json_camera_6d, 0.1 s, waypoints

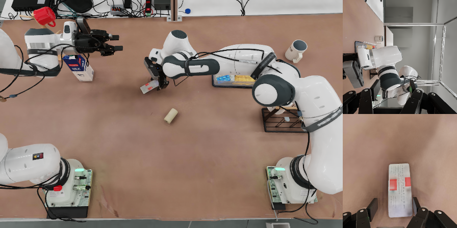R -89 -169 1155, -35 49 80, -49 -82 28, 69. L -221 -299 863, 100 -2 -1, -2 -36 -93, 61. Camera 1038, -2 -36 -93
{"right": {"position": [-0.089, -0.169, 1.155], "rotation": [-0.796, 0.291, -0.530, -0.490, -0.824, 0.284], "gripper": 0.069}, "left": {"position": [-0.221, -0.299, 0.863], "rotation": [-0.020, -0.933, 0.359, -0.018, -0.359, -0.933], "gripper": 0.061}}

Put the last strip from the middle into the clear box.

{"right": {"position": [-0.096, -0.171, 1.162], "rotation": [-0.785, 0.304, -0.539, -0.502, -0.823, 0.267], "gripper": 0.069}, "left": {"position": [-0.221, -0.299, 0.863], "rotation": [-0.018, -0.932, 0.363, -0.019, -0.363, -0.932], "gripper": 0.060}}
